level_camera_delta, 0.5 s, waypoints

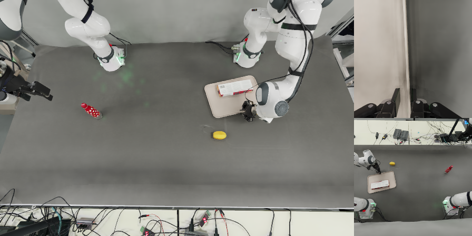R 392 1013 398, -15 93 33, 20 35 -91, 21. Camera 1043, -4 94 34, 100 4 0

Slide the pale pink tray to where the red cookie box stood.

R499511503500500500498
